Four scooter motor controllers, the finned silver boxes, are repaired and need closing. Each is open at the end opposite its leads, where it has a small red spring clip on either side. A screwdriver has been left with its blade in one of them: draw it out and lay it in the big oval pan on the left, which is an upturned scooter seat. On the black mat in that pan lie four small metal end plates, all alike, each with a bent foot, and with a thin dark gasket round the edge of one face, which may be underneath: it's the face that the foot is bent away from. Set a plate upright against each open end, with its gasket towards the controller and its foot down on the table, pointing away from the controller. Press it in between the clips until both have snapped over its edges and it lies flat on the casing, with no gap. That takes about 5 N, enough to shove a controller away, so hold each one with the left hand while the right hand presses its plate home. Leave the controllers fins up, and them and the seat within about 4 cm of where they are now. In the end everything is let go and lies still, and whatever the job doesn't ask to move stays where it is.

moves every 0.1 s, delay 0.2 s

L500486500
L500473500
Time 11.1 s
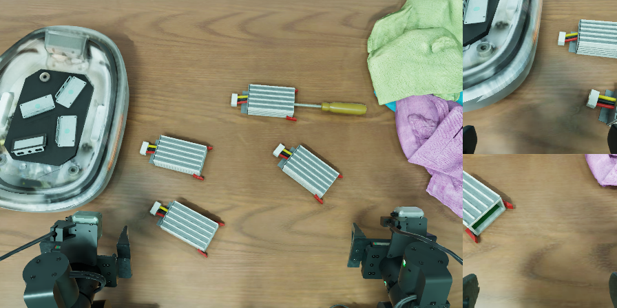C571 R570707285502563578600499499091 L446696282502558582600505494090

L500466501
L499465504501500500500
L495477514495500501460
L490485523490499501460
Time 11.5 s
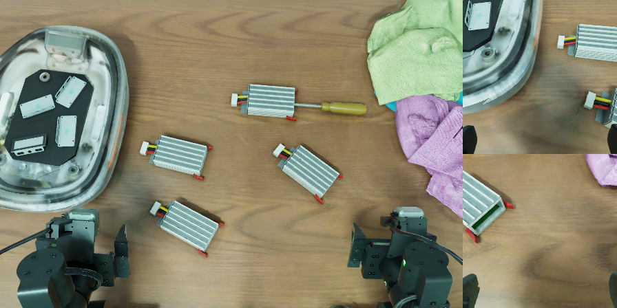C571 R570707285502563578600499499091 L446691282502559580600505494090

L487489533486499501460
L485489538485499501470
L487488533489499502482
L485488535489499502500
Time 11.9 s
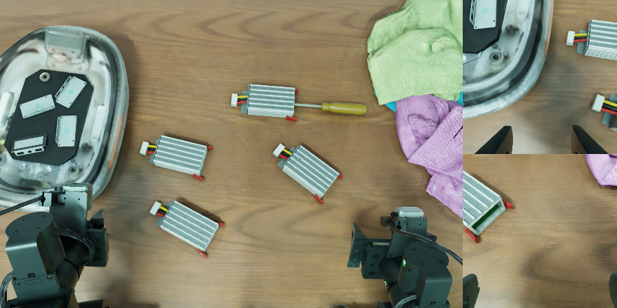C571 R570707285502563578600499499091 L443690289500572569600504496033

L481486538488498503500
L482486536490498503500
L481489536489498503500
L479490536486498502500
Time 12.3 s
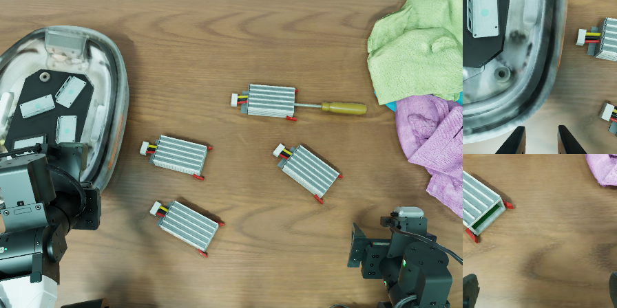C571 R570707285502563578600499499091 L439690299500584554600502496022

L480488535489498502500
L480490537489498502500
L479491538487498502500
L480492537489498502500
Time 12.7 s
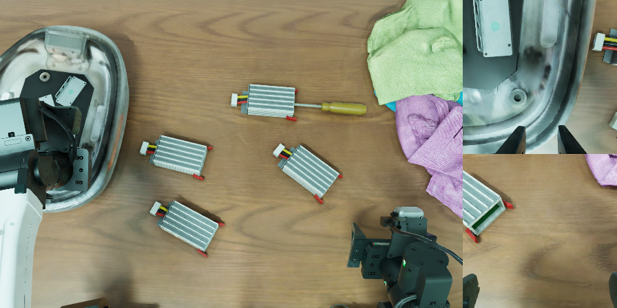C571 R570707285502563578600499499091 L435690309499593536600502498022

L478494538488498501500
L479493537487498501500
L479494538489499501500
L482501531492499501500
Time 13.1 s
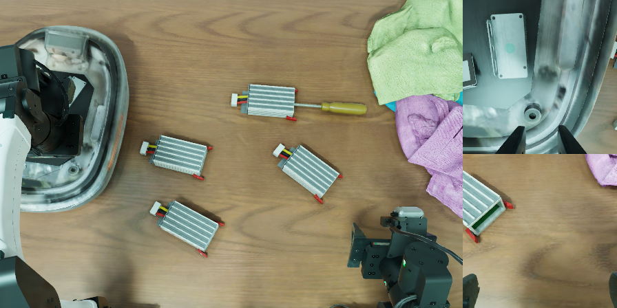C571 R570707285502563578600499499091 L431689319500598518600500499022

L484505524495499501500
L487507519496499501500
L489507516496499501500
L490505514497500501500
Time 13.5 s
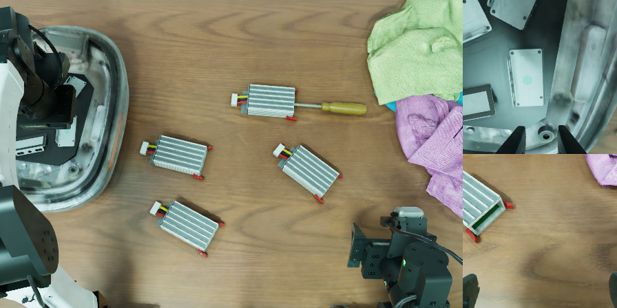C571 R570707285502563578600499499091 L427690328500600506600500501022

L490504513498500501500
L490504511498500501500
L491503510
L491504510499499501500
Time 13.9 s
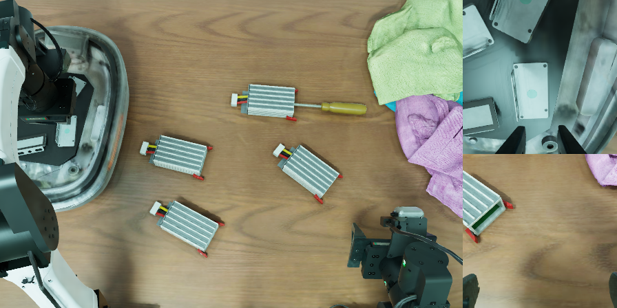C571 R570707285502563578600499499091 L426692331500600502600500501022

L491504510498499500500
L491503508
L492502507
L493500505
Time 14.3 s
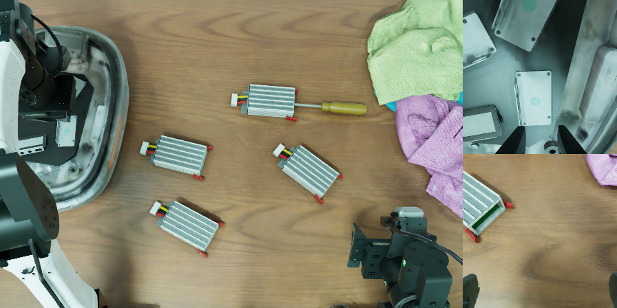C571 R570707285502563578600499499091 L425694332501600499600499501022

L494499506
L494499505
L494499505
L495500504
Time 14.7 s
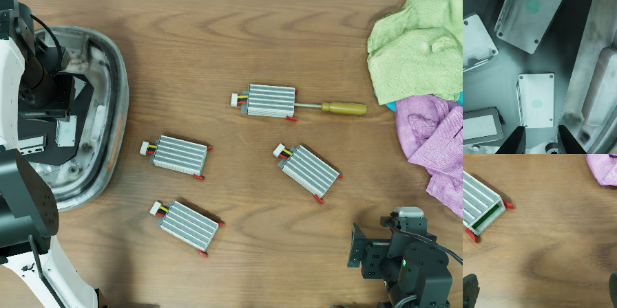C571 R570707285502563578600499499091 L425694333501600498600499501022

L497501502
hold
hold
hold
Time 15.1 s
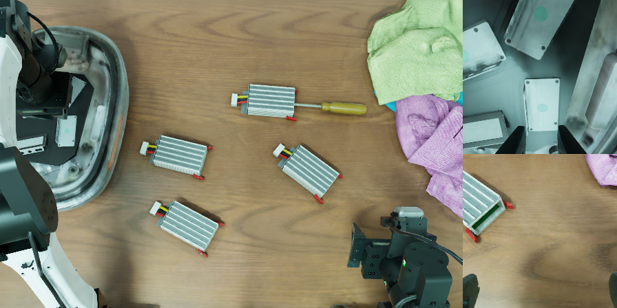C571 R570707285502563578600499499091 L423694334501600499600499502022

L497505495
L494510490501500501500
L493518485
L495517483
L497510486
L498505489503500501500
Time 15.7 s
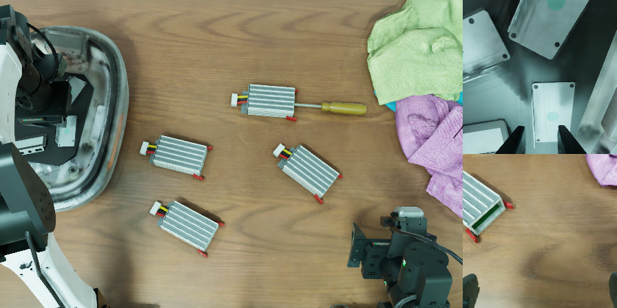C571 R570707285502563578600499499091 L421699332501600497600499502022

L499502491503500501500
L500502493
L501502495
L501505495
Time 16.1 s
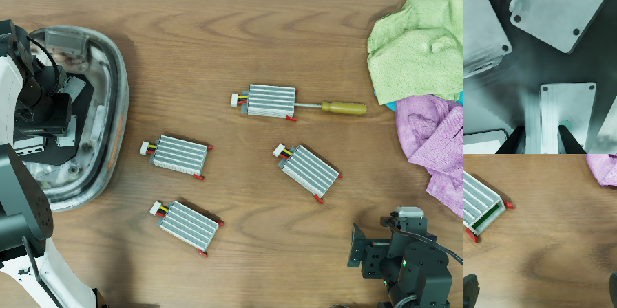C571 R570707285502563578600499499091 L420704329500600497600500502022

L501507494
L501510494
L501511494
L501511494
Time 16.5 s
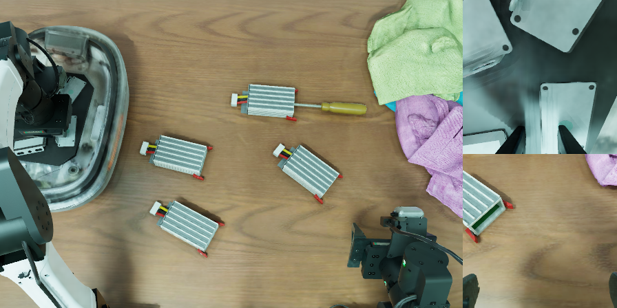C571 R570707285502563578600499499091 L420705329500600499600500502022

L501511494
L501511494
L501511494
L501511494
L501511494
L501511494
L501511494
L501511494
L501511494
L501511494
L501511494
L501511494
L501511494
L501511494
L501506494
L501502494
L501490494
L501478495498499499500
L501473498
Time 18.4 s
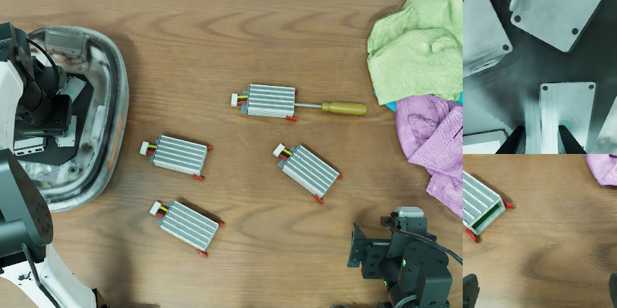C571 R570707285502563578600499499091 L420704329500600500600500502022

L499475504
L500486502
L501492501
L501495500
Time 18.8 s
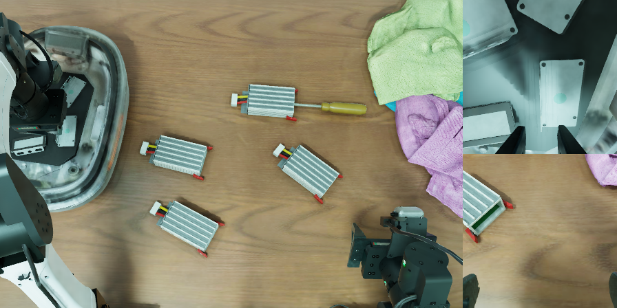C571 R570707285502563578600499499091 L420698328500600498600500502022

L501495500
L501495500
L501495500
L501495501
L501495501
L501496501
L501496500
L500497500
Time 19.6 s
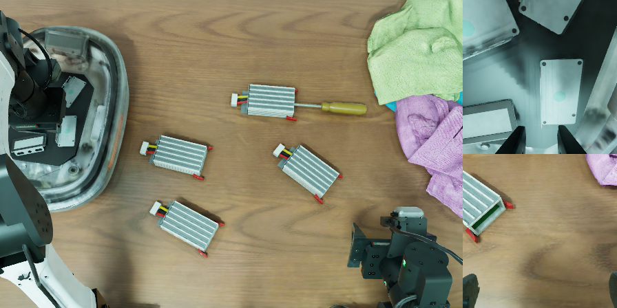C571 R570707285502563578600499499091 L420697328500600498600500502022

L500497500
L500497500
L500498500
hold
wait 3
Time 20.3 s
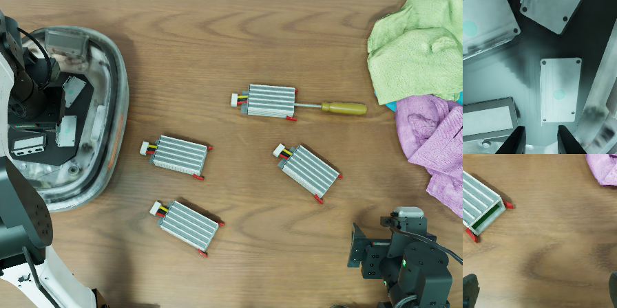C571 R570707285502563578600499499091 L420696328500600499600500502022

L500506503
L499510505
L500514505
L500514505
L500516503
L500519503497500499500
L501522504497500499500
L501524503496500499500
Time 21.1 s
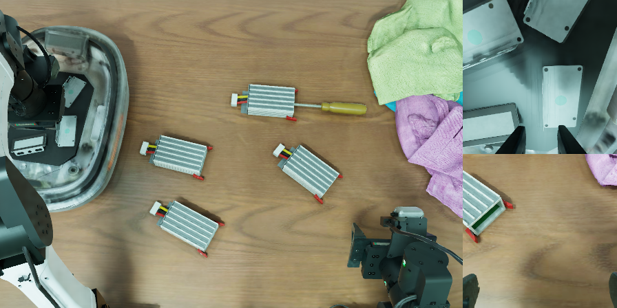C571 R570707285502563578600499499091 L420696330499600501600501502022

L501526502495500498500
L502525501495500498500
L502523500495500498500
L502520499495500499500
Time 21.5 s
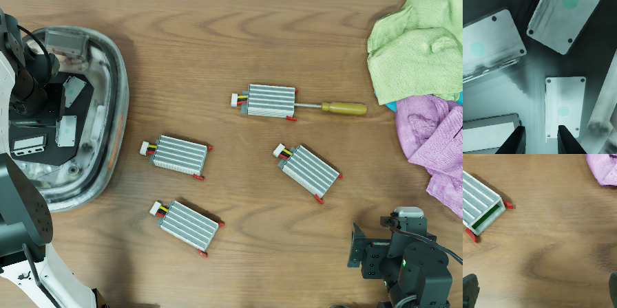C571 R570707285502563578600499499091 L419698331499600502600501502022

L502519498495500499500
L502519498495500499500
L503519498495500498500
L502516498496500498500
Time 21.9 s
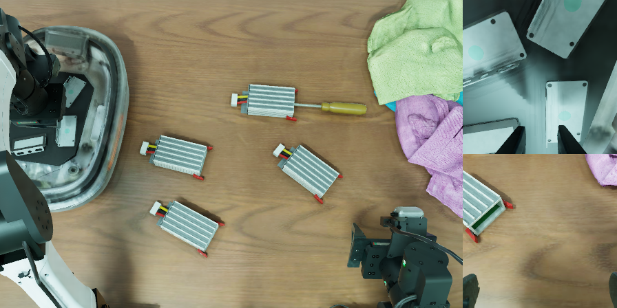C571 R570707285502563578600499499091 L419699332499600502600501502022

L502510498
L501504498
L501501499
hold
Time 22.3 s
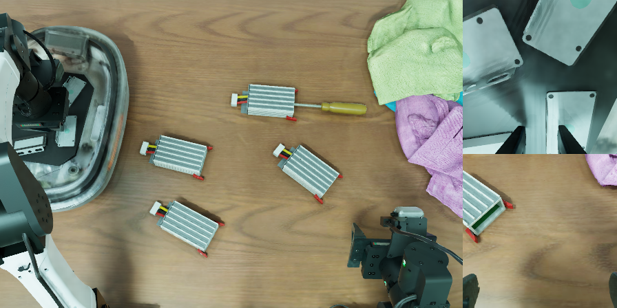C571 R570707285502563578600499499091 L419703331500600498600500502022

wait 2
L501501500500500500491
L501501500500500500491
L500500500500500500487
L500500500500500500489
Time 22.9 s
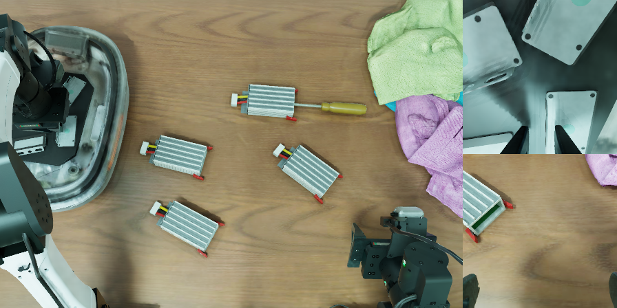C571 R570707285502563578600499499091 L419703331500600498600500502016

L500499500500500500493
hold
hold
hold
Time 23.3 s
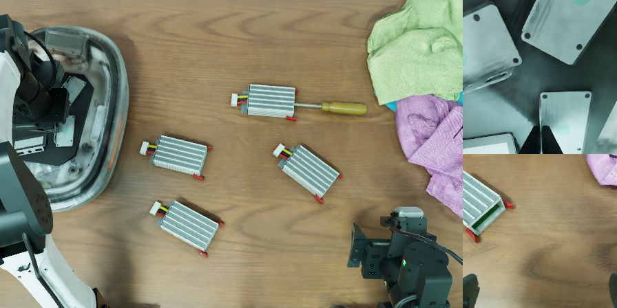C571 R570707285502563578600499499091 L419703331500600498600500502002

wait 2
L500497501
L500494501
L500487501
L499480502
L498470505
L498463507503500501499
L498470507504500501499
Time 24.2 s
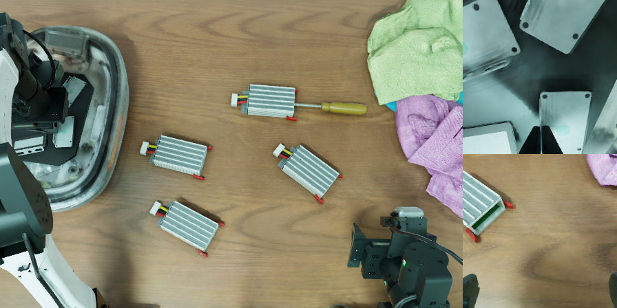C571 R570707285502563578600499499091 L420701330501600496600499502002

L498480507504500501499
L499489503
L499491503
L499492503
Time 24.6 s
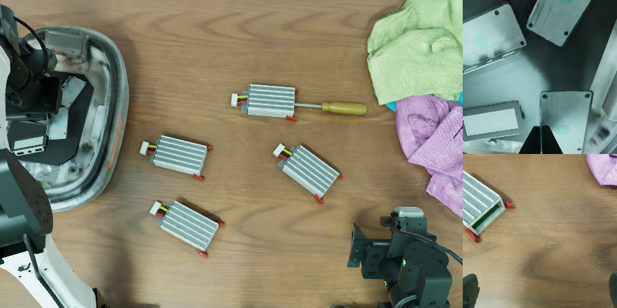C571 R570707285502563578600499499091 L419694331500600497600500503002

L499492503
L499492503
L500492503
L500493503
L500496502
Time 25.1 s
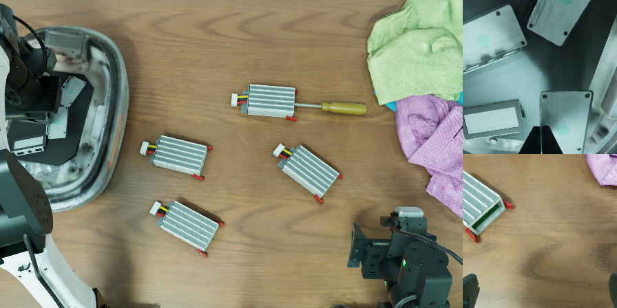C571 R570707285502563578600499499091 L419693331500600498600500503002

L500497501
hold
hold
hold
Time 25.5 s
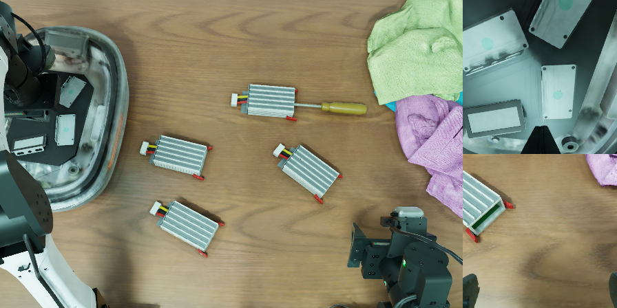C571 R570707285502563578600499499091 L419692332500600499600500503000

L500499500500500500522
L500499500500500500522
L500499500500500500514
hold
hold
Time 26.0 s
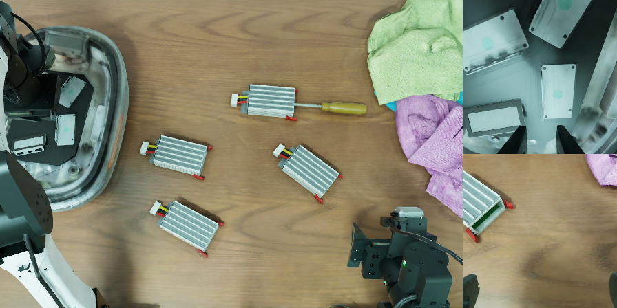C571 R570707285502563578600499499091 L419692332500600499600500503021

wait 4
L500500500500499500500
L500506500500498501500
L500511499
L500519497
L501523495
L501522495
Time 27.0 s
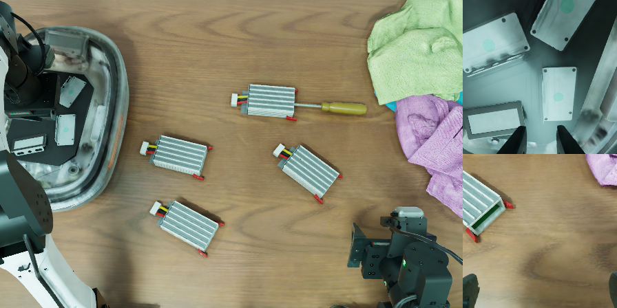C571 R570707285502563578600499499091 L419693332500600499600500504021

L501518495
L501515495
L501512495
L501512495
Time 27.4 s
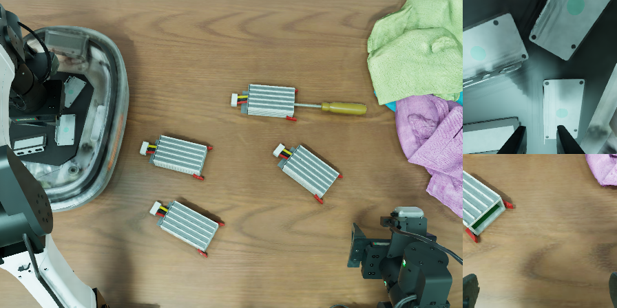C571 R570707285502563578600499499091 L419699332500600499600500504021

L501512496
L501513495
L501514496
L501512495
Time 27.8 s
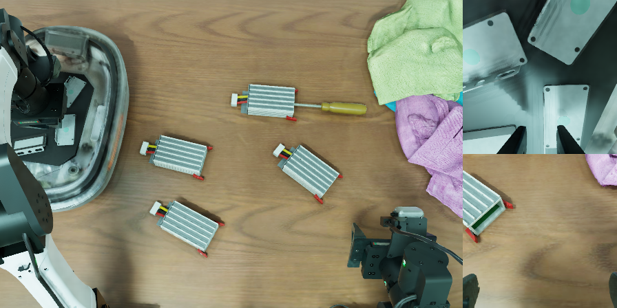C571 R570707285502563578600499499091 L419701332500600499600500504021

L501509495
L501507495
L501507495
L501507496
